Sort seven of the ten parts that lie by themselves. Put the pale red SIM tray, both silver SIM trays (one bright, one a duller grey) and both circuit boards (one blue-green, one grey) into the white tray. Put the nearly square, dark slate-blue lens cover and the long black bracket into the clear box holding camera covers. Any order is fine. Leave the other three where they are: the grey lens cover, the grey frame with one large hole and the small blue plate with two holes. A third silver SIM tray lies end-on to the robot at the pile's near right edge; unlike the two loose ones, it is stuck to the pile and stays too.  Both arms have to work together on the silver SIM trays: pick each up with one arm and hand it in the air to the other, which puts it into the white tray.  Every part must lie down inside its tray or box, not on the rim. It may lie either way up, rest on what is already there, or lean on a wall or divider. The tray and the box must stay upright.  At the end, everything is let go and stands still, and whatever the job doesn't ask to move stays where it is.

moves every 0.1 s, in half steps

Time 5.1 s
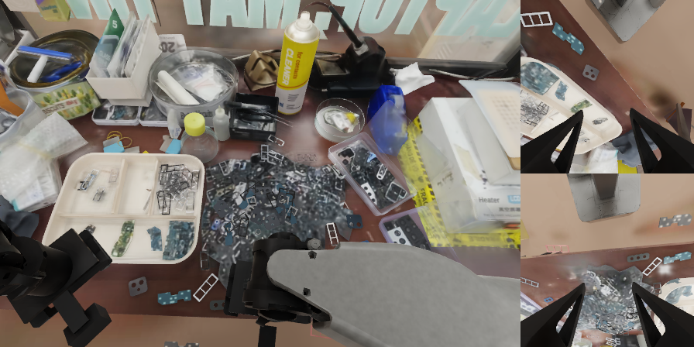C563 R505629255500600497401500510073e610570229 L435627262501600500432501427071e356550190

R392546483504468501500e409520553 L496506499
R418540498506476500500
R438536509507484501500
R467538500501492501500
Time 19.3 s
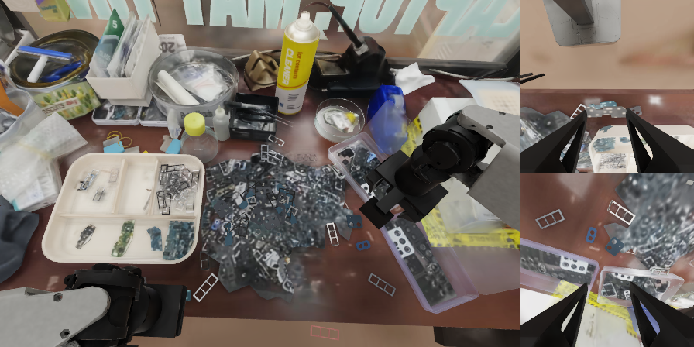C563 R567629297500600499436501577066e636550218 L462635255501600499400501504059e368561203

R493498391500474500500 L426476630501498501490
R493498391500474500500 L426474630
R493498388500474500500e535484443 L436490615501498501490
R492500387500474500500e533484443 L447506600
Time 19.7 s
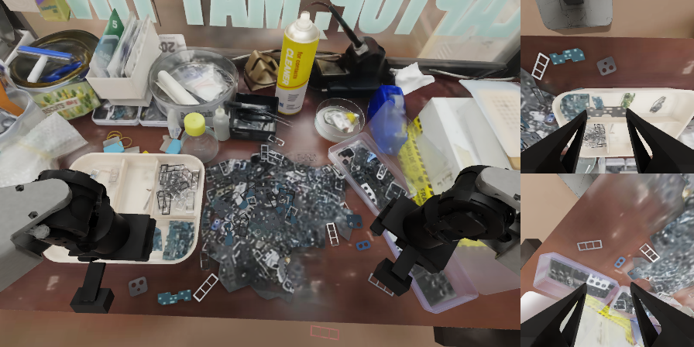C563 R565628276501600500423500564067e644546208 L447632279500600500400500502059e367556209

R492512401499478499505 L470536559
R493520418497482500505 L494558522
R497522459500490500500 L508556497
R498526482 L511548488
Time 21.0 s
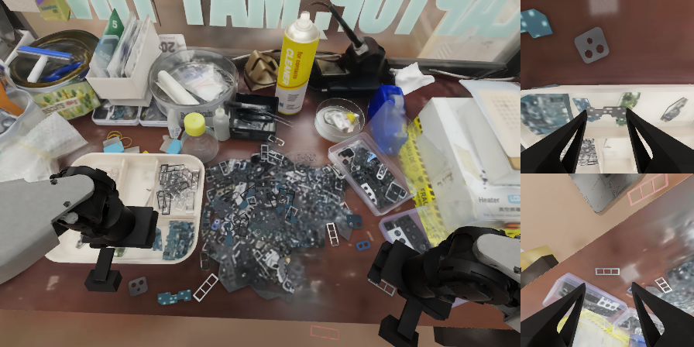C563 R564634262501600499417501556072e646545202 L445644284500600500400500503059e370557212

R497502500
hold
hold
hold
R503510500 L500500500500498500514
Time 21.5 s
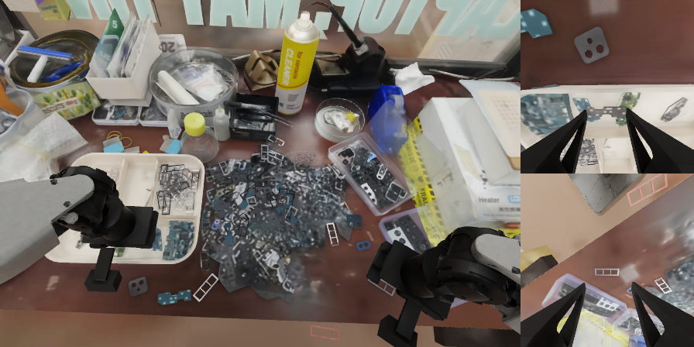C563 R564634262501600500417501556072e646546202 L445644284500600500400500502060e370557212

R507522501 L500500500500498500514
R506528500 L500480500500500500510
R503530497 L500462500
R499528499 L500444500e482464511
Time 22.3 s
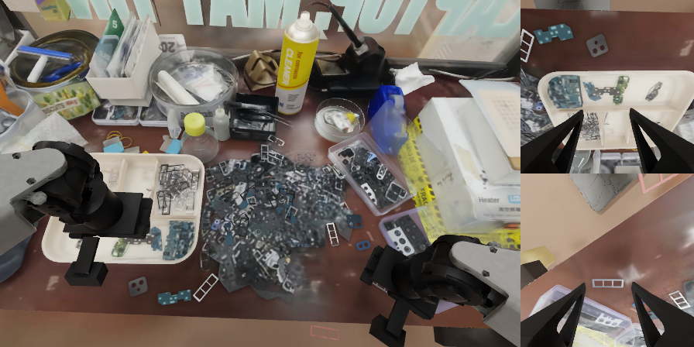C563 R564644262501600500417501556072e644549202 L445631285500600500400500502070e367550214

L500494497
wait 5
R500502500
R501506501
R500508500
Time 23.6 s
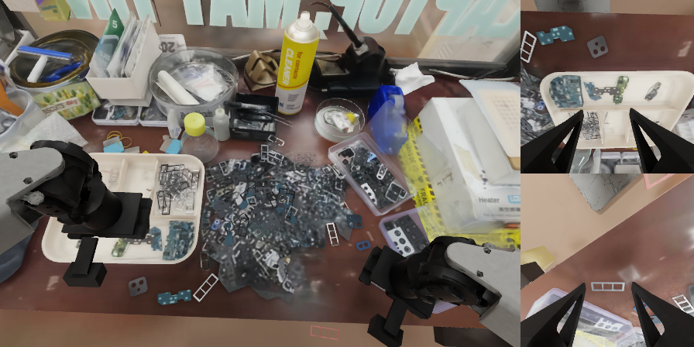C563 R564646263501600500417501556072e644550202 L445630285500600500400500502070e366550214

R500510497
R500510497
R500510497
R500500500
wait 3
R500504500500500500492
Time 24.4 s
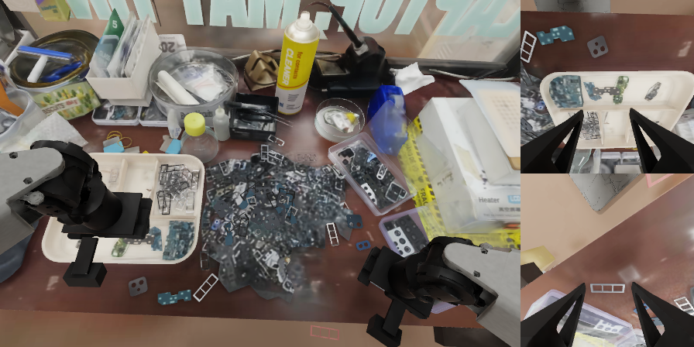C563 R564646263501600500417501556070e644550202 L445630285500600500400500502070e366550214

R500506500500500500492
R499504501500500500474
R499504501501500501479
R497504500501500501490
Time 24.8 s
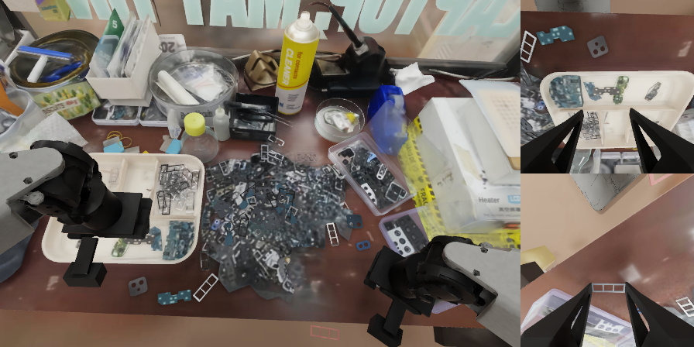C563 R565646263502600499417502556051e644550202 L445630285500600500400500502070e366550214

R497504500501500501493
R497504500501500501493
R497504500501500501493
R497494500
R497484500
R497460500
R500440500
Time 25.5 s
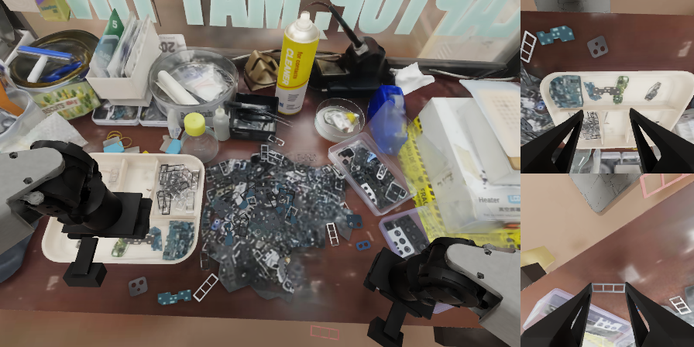C563 R563643261501600499417501555051e644549202 L445630285500600500400500502070e366550214

R506454505
R508480510
R506498500
R503502494
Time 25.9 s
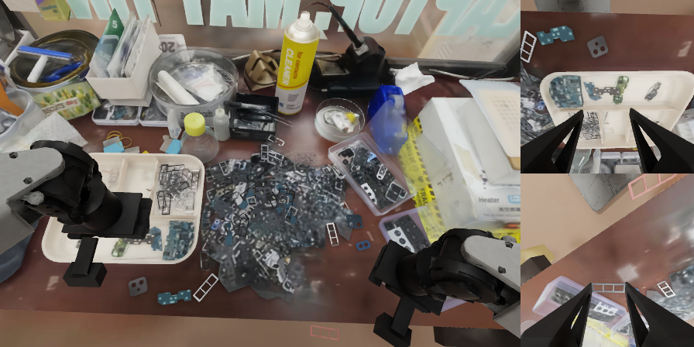C563 R563638263500600501416500555051e645547202 L445630285500600500400500502070e366550214

R503500497
hold
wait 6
R486496498493504507490 L508496494502496491500
R471490496485508513490 L518492486503494481500
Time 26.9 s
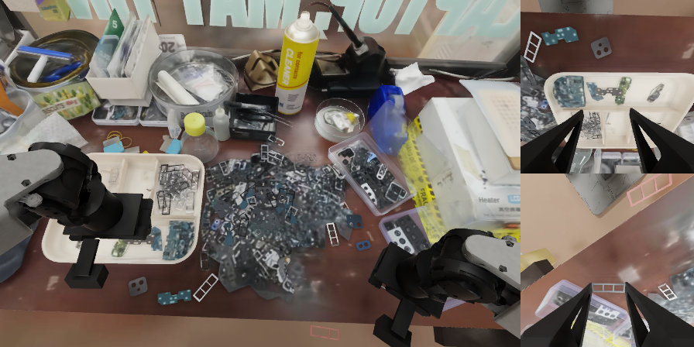C563 R562638261498600496418501557051e645547202 L447630284505600500400505500070e365550212

R448480498476512524490 L526488472504490466496
R428472502469514531490 L528482466506484457500
R405462503462518541490 L530480455506482452492
R397460504458520546490 L533482449507482447494
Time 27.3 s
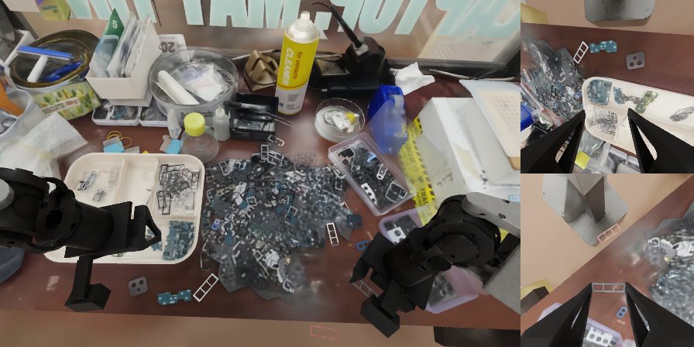C563 R548632260472592473426498568051e642551206 L456625278538592508408538491063e359547201

R397460501455522546490 L537482444507480444492
R397462498454522545490 L537484444506480446495
R394462495454522548490e451562509 L537484444504482445493
R392464494454520548490e448570501 L540482447507482444495
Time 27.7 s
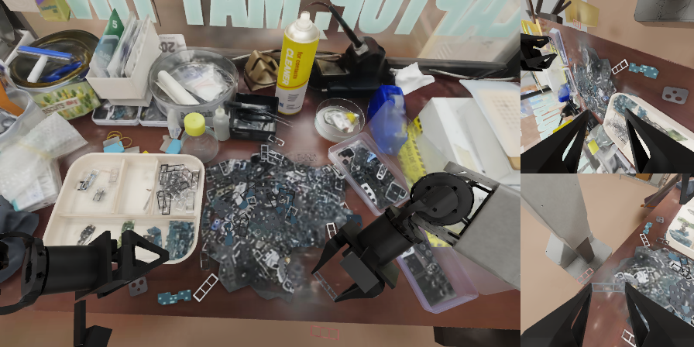C563 R528621260439565454440499580051e634560209 L466619268571568520434574483054e353544187

R390468487451520548490 L540480447507480444493
R392468485451520548490 L543482444504482445495
R400466491455520543490 L544482445504482445493
R411468494461518540490 L546482447506482443495
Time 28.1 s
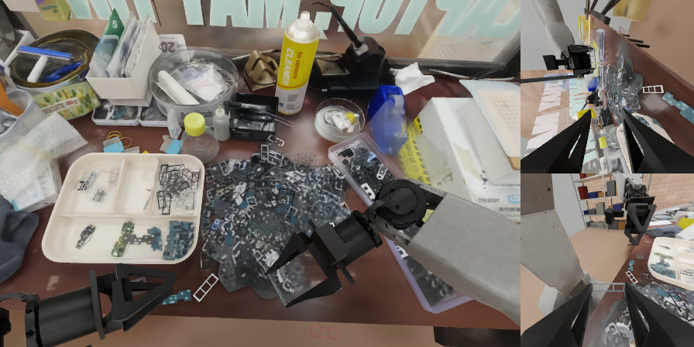C563 R509614258417525450451510586051e624572207 L475612260588531535473595482045e352546178

R426474495469516531490 L550484448506484446493
R437480495474512525490 L554488452505486450495e531562466
R456486495483508519490e465536482 L560494479504490466500e537570480
R469490501488506513490e472528483 L568494500503492476500e544572494
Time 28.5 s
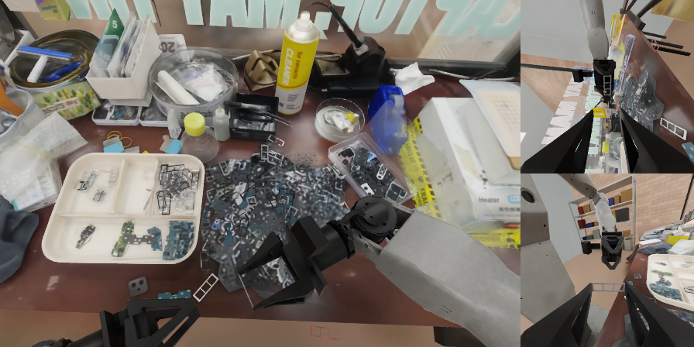C563 R498610258411503455456517588051e617579205 L484610252590504543503599484040e356555174

R483494501495504506490 L560498508501496487500
R493498499 L545492516
L524494519
R497498503 L512496516
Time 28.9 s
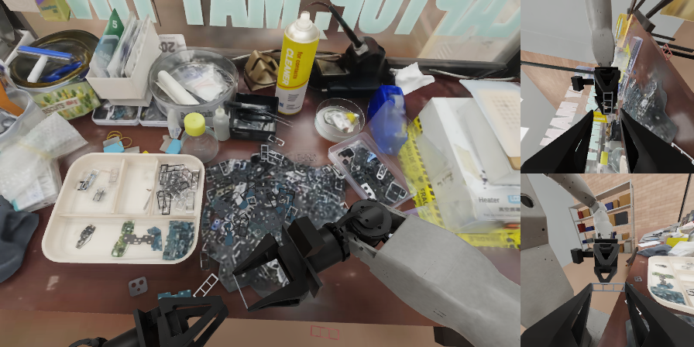C563 R497610257411500455456518588051e616581204 L493610254590500544508598484040e362563175

R497498503 L508496512
L502496510
L502496507
L500496506
L500496506
L500496506
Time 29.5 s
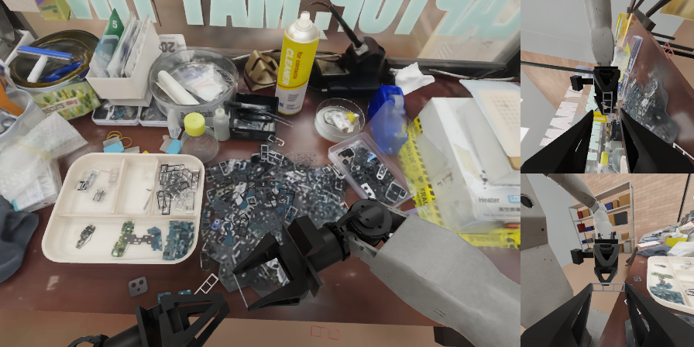C563 R497610257410500455456518588051e616581204 L493610254590500544508598484040e362563175

L500496506
L502498504
hold
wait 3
L513504506
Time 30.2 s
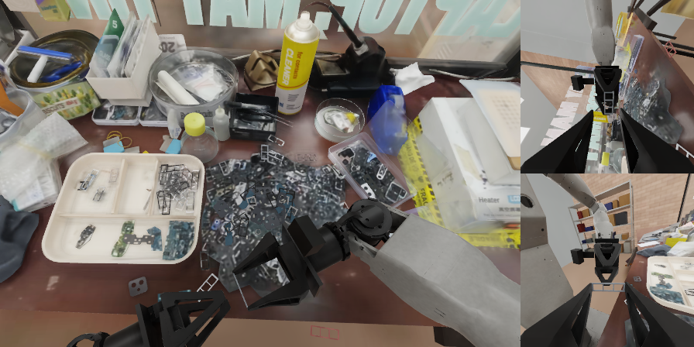C563 R497610257410500456456518588051e616581204 L493609255590500544508598484040e363564176

L528508514
L536504517
L535498512
L523498510501502499495
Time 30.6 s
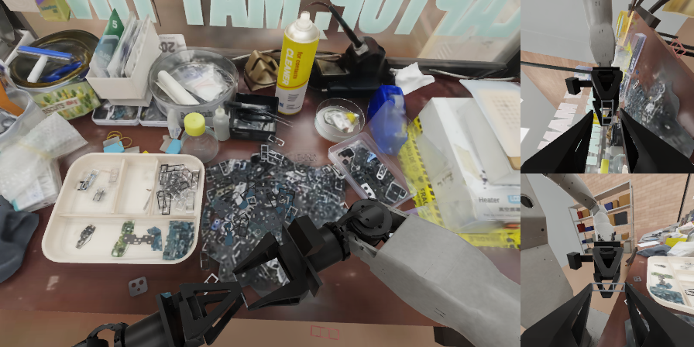C563 R497610257410500456456518588051e616581204 L499610258590499545508598485039e366568178

L515500508500502500495
L507502504500500500471
L503500500500500500473
L501500496500502500486
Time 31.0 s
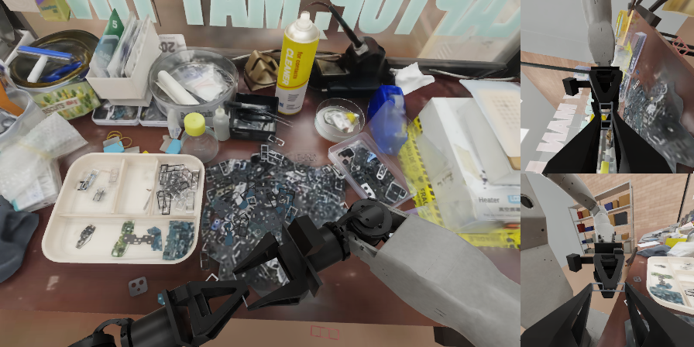C563 R497609257410500456456518588051e616581204 L500610259590500544508599485016e367569179

L501500496500502500494
L500500497500500500493
L500500497500500500493
hold
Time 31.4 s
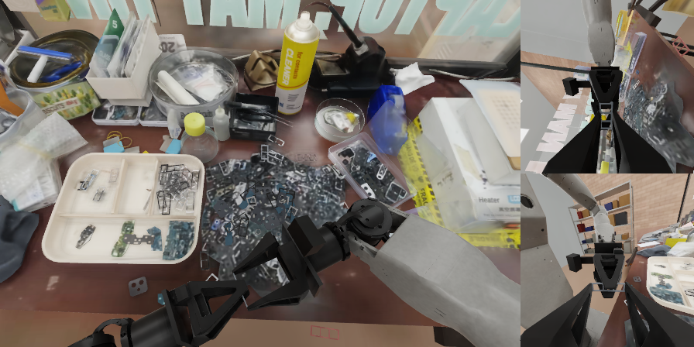C563 R497609257410500456456518588051e616581204 L500610259590500544508599485016e367569179

hold
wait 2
R500500500500500500518
R500502500500500500518
R500500500499500501514
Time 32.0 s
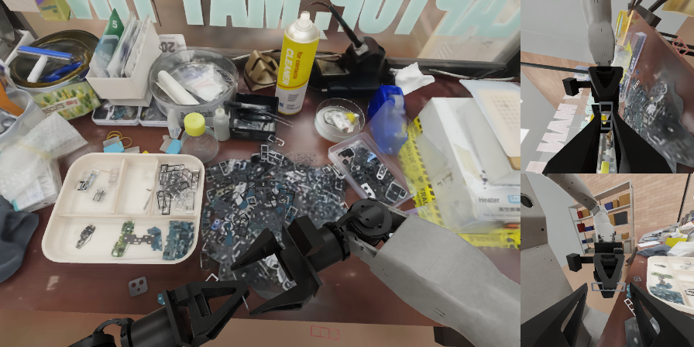C563 R497609257410500455456518588066e616581204 L500610259590500544507599485016e367569179

hold
hold
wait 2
R519500509 L483500492
R535500518 L464500483
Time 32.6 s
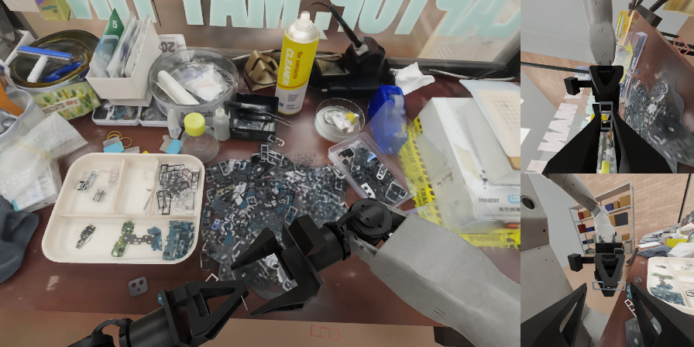C563 R498609258411499455456518588068e616581204 L499610259590499545508599485016e366567179

R541510526512496487500 L428510499494502516490
R540520528524490473500 L403522517489506533490
R505522521538484461493 L384524554486508552490
R472520513545480457493 L375518590486508563490
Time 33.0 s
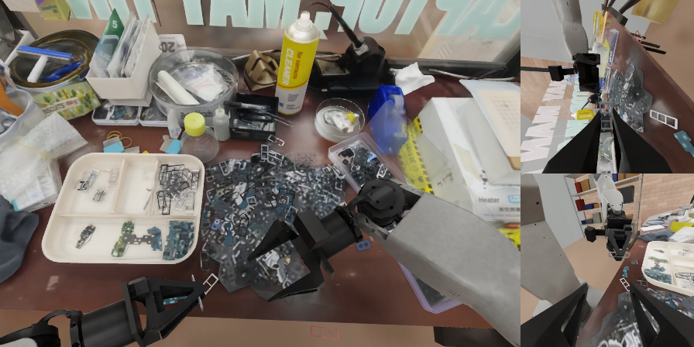C563 R503616262417527451452512587063e618576210 L481618261588529538480594474016e357555179

R452516499547476457490 L378508602486508566490
R446514497547476457495 L382508598485510564490
R446514500546476455493 L387512592483510563490
R448514504546476455495 L386516593482510565490
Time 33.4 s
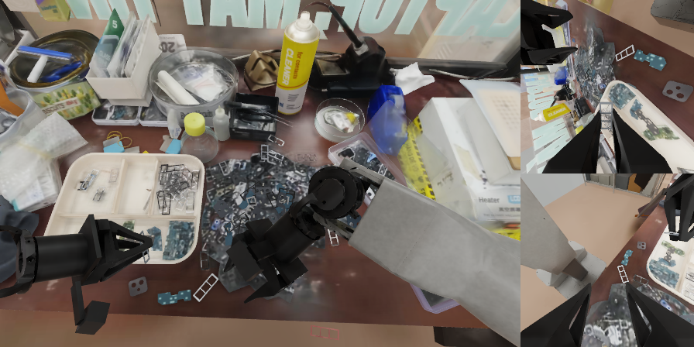C563 R494622260442567454440503580052e612573222 L456623278566571524437570466016e354546188

R445512504547476457492e440496567 L384514598482510565490e521510563
R443512503547476457495e431496567 L390512600483510563490e533522573
R445512498542478463494 L393516597482510565490
R450512495537480466500 L395522591480512563490
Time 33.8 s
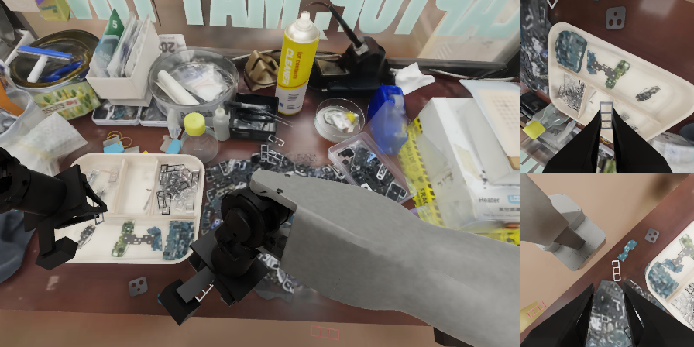C563 R485628260474592472428501570043e600572234 L431628294525596508410526464016e359548201

R462512503531484472495 L416526586486510552490
R469516507527488476500 L434534578489508542490
R479522505515494487500 L465552544493504523490
R489526503507496495500 L495566514496502507490
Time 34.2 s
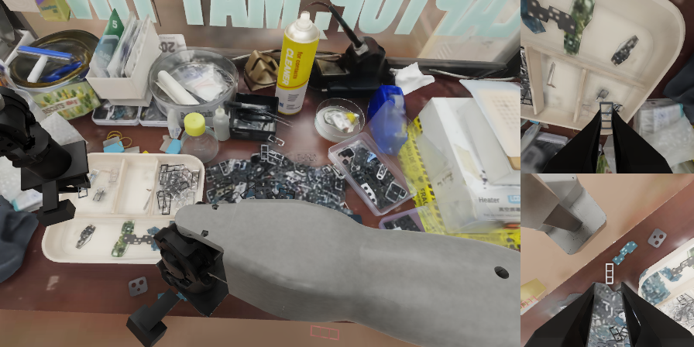C563 R479631260488598486423500564039e591571242 L419636307501600501406501467016e368552214

R500524503 L506560497
R506522503 L501548493
R503512500 L498530496
R503506500 L500518500
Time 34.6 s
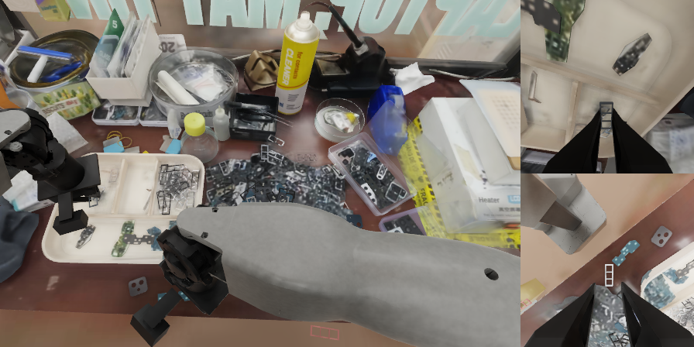C563 R480634260489598486423501564039e590571241 L419644306500600500406500467016e370555214

L500508500
hold
hold
hold
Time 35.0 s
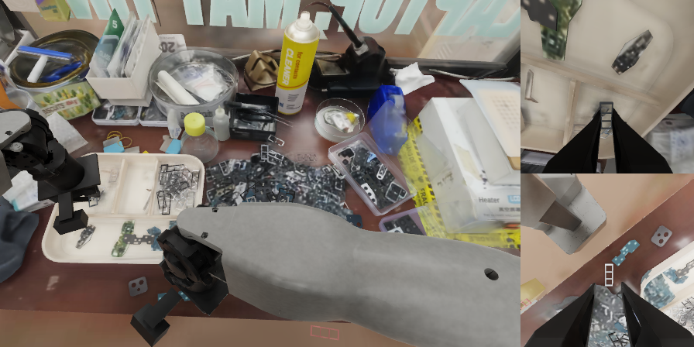C563 R480634260489598486423500564039e590571241 L418645306500600500406500467016e370556214

R501512501 L501502499500500500514
R501522501 L501500499500500500514
R503528503 L500480500500500500511
R501528501 L499460501
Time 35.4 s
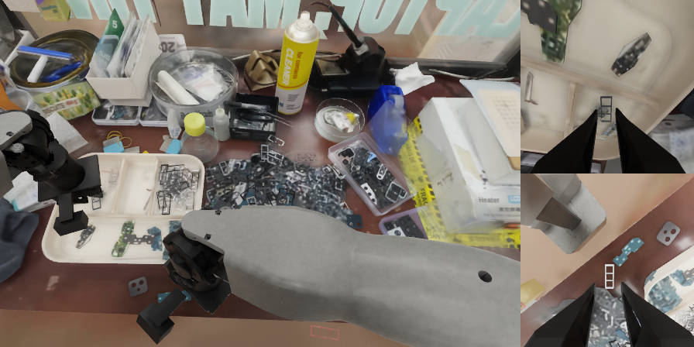C563 R480638261489598486423500564039e590572240 L419644305500600499406500467027e370555214

R499526501 L500438503
R497524503 L495426506
R499520501 L492436512
R499516501 L493454510e483470506
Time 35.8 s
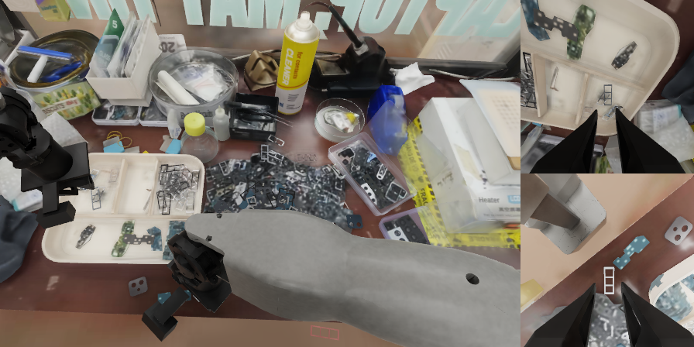C563 R480643261489598486423501564039e590574239 L419633306501600500405500468027e367551214

R499508501 L497478503e490478505
L496490502
L499492504
L499496501
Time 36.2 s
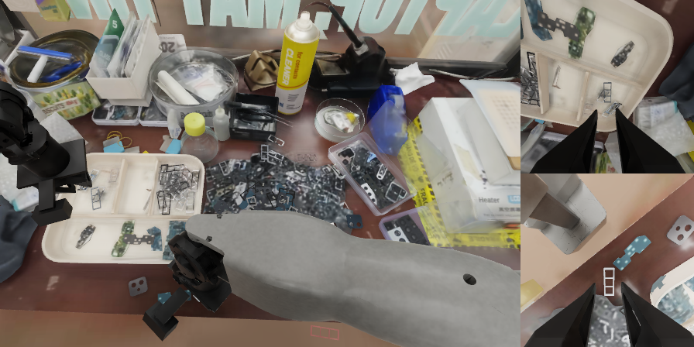C563 R480643261489598486423501564039e589574239 L419631306500600500405500468027e366549215

L499496501
L497496500
hold
hold
hold
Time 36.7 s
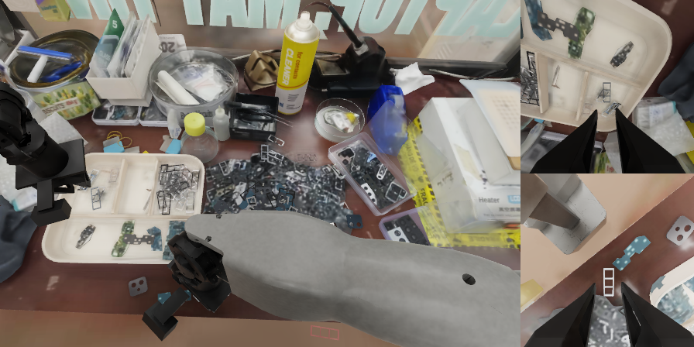C563 R480644261489598486423501564039e589574239 L419631306500600500405500467027e366549214

hold
R500502500
R500506500500498500500
R499508499
R499508499
R499508499
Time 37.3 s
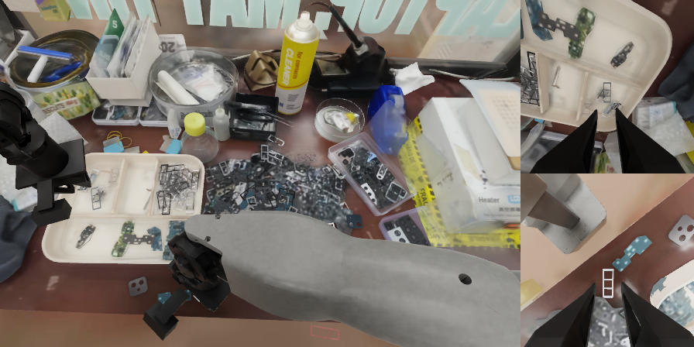C563 R480645262489598486423500563039e589574239 L419631306500600500405500467027e366549214

R500508497
R501510496
R501510496
R501510499
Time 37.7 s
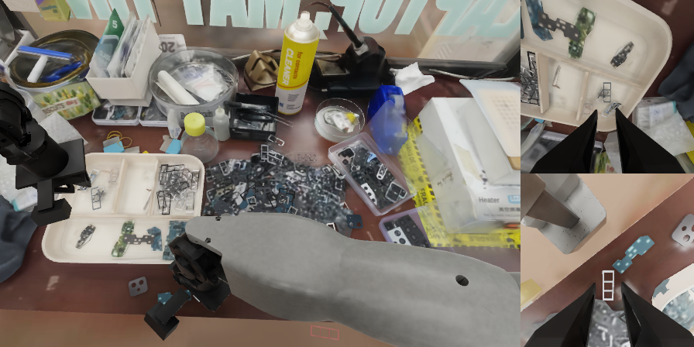C563 R480646262489598486423500563039e589575239 L419631306500600500405500467027e366549214

R501510499
R500500500
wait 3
R500504500500500500490
R500506500500500500490
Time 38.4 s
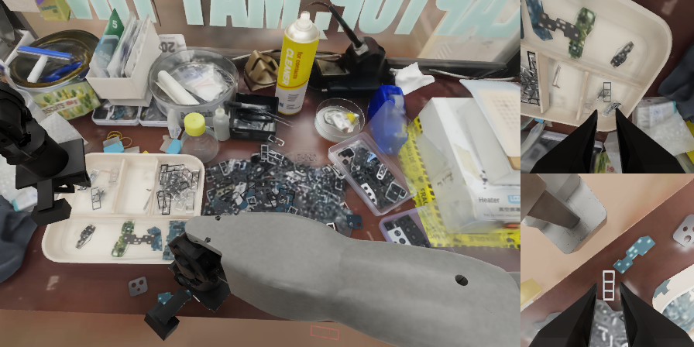C563 R480646261490598485422501563032e588575239 L419631306500600500405500467027e366549214

R500504500500500500475
R499504501501500501480
R497504503501500501490
R497504503501500501494
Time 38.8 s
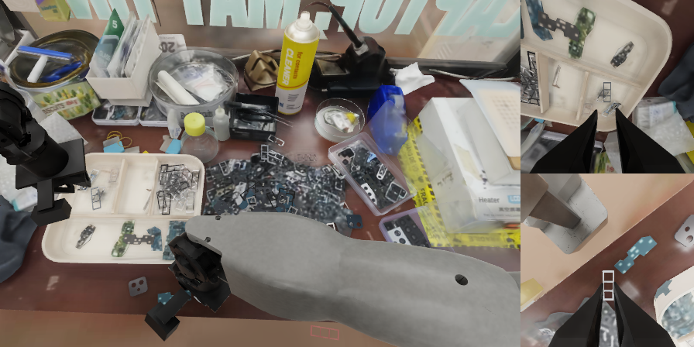C563 R480646261490598485422502563016e589574239 L419631306500600500405500467027e366549214

R497504503501500501494
R497504503501500501494
R497494503
R497484503
R497460503
R500440503
R500454503
R503480508
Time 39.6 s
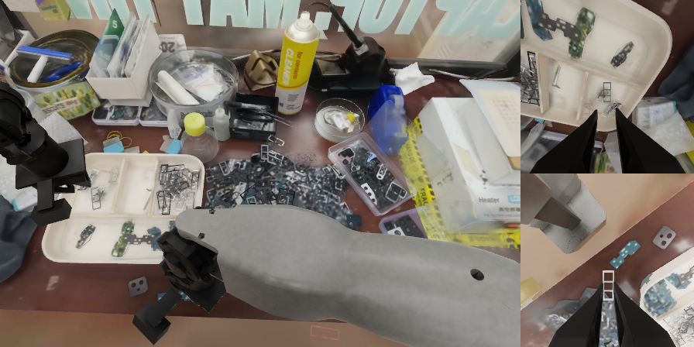C563 R478637262488598487422499562016e589572241 L419631306500600500405500467027e366549214

R507498504
R508504497
R507504498
R506502500
